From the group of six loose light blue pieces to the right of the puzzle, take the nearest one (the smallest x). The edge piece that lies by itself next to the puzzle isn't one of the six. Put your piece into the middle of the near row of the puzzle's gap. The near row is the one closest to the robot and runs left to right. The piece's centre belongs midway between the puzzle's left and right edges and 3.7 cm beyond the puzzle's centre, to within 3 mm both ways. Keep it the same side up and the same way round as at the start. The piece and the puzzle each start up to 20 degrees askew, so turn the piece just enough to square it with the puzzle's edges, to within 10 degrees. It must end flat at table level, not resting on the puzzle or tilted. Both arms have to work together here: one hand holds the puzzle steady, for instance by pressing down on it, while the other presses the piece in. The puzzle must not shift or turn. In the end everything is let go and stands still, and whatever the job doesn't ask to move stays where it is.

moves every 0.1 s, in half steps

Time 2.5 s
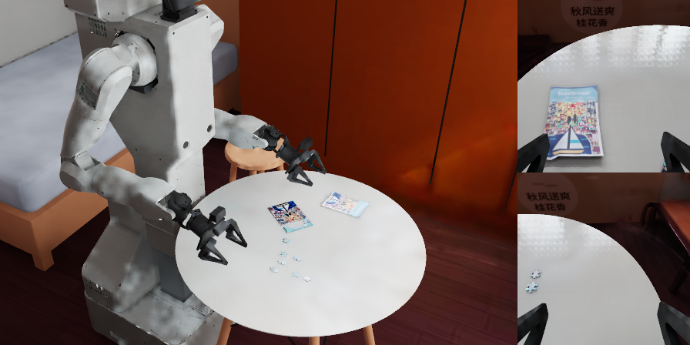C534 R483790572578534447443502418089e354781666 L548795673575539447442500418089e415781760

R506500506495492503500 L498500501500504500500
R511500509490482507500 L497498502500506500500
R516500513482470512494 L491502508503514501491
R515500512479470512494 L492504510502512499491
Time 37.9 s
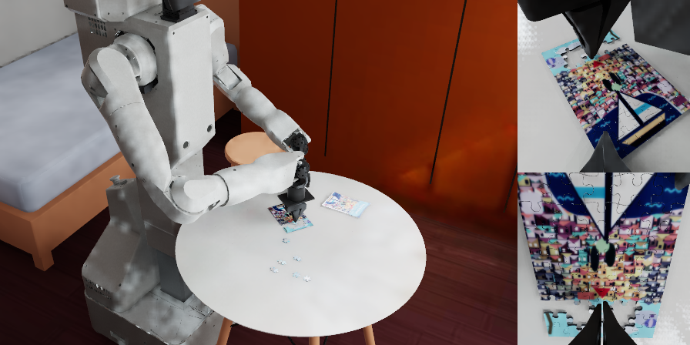C534 R528821650500600500590500543001e446750580 L526820674488553416401501515000e461768798

R536458481 L501490494
R545446470 L503478508
R544442466 L504466521
R539446465 L504462536
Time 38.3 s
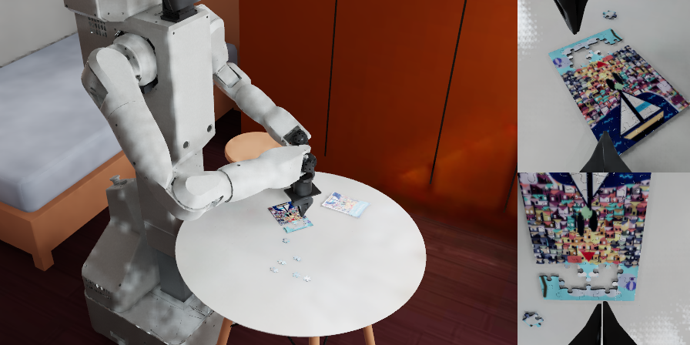C534 R533812647501600500590499543001e449746579 L528817676489554417401501513000e461766800

R534452465e520456479 L503464541
R526462471e520458479 L497474535
R527464468495502496500 L496478529
R519476478 L496488515
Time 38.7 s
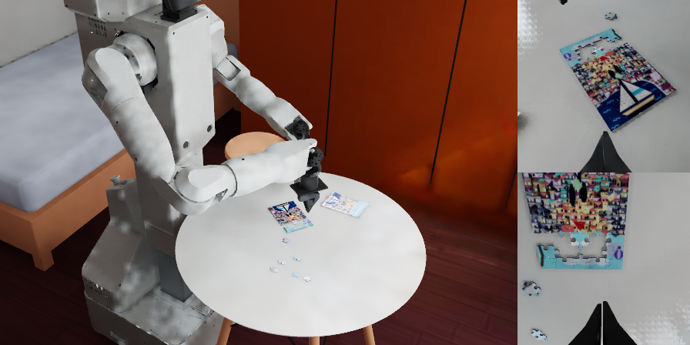C534 R537805643502600500590499543001e452741576 L529812683489555417401501513000e461762805

R513488487 L493496504
R508492490 L497496499
R508492490 L497496499
R506492491 L499494498
R508492490 L499496498
R506494491 L499496498
R504496495
R504498495
R502498496
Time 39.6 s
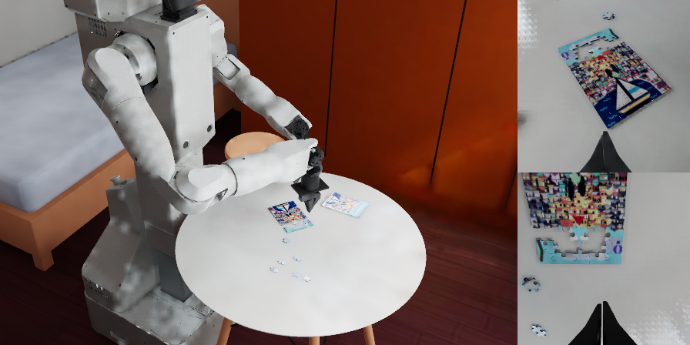C534 R538805642502600500591499542001e452740576 L528812684489555417401500514000e460761806

hold
hold
hold
hold
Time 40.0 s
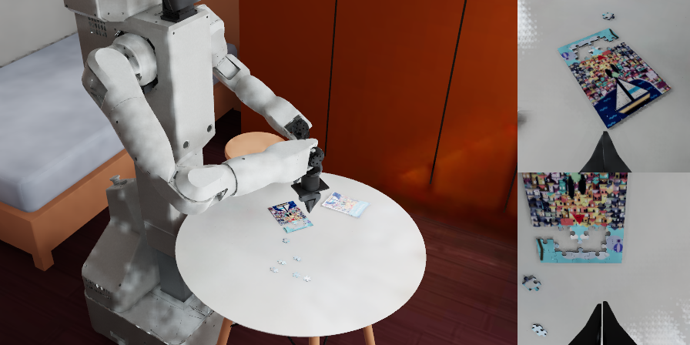C534 R538805642502600500591499542001e452740576 L528812684489555417401500514000e460761806

hold
hold
hold
hold
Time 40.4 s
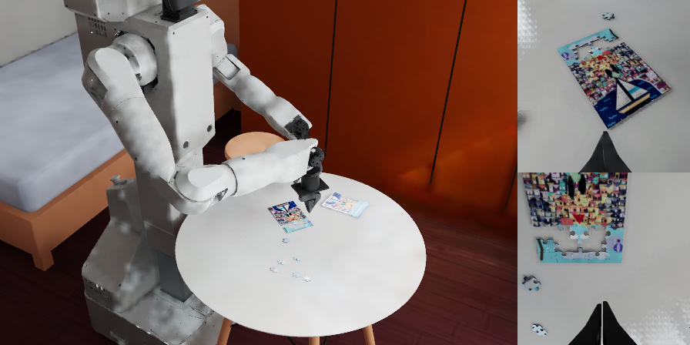C534 R538805642502600500591499542001e452740576 L528812684489555417401500514000e460761806

hold
hold
hold
hold
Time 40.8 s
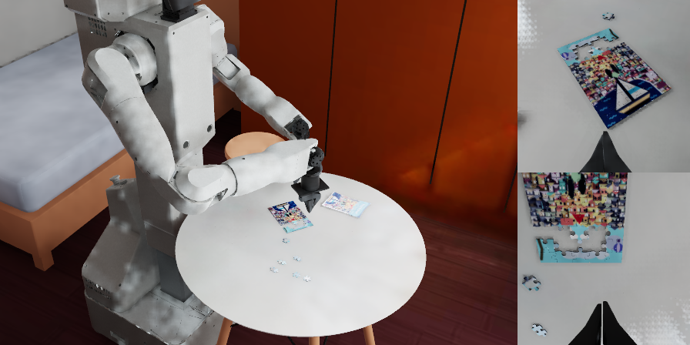C534 R538805642502600499591499542001e452740576 L528812684488555417401500514000e460761806

done
